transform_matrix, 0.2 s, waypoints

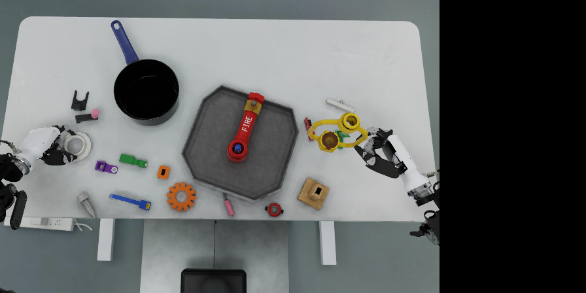R 407 -312 142, 22 94 26, 97 -23 0, 10, tips -54 122 195, -56 170 188, -64 128 153, -84 130 144, -104 131 134. L 432 393 -29, 10 -71 -70, 99 15 -1, 53, tips 39 115 194, 42 191 192, 56 131 159, 76 134 150, 96 137 141. Camera 181 -6 993, 24 0 -97, 2 -100 0
right matrix: -0.058 0.973 0.223 0.407 -0.250 -0.231 0.940 -0.312 0.966 -0.002 0.257 0.142; gripper: 0.010; thumb: -0.054 0.122 0.195; index: -0.056 0.170 0.188; middle: -0.064 0.128 0.153; ring: -0.084 0.130 0.144; little: -0.104 0.131 0.134
left matrix: -0.108 0.989 0.098 0.432 0.692 0.146 -0.707 0.393 -0.714 -0.009 -0.700 -0.029; gripper: 0.053; thumb: 0.039 0.115 0.194; index: 0.042 0.191 0.192; middle: 0.056 0.131 0.159; ring: 0.076 0.134 0.150; little: 0.096 0.137 0.141

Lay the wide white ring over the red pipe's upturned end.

right matrix: -0.057 0.973 0.225 0.407 -0.250 -0.232 0.940 -0.312 0.967 -0.003 0.256 0.142; gripper: 0.000
left matrix: -0.108 0.989 0.103 0.433 0.697 0.149 -0.701 0.397 -0.709 -0.004 -0.705 -0.003; gripper: 0.008; index: 0.041 0.191 0.192
